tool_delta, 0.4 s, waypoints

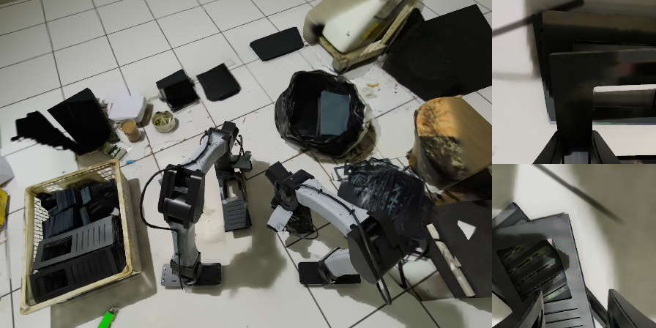R 120 887 285, -1 100 2, -88 -2 48, 44. L -96 899 432, -1 100 -3, 17 -3 -98, 19. Camera 963, -2 88 47, 100 2 0

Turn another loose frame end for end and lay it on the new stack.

R501494536504502501501 L510492520501500507487
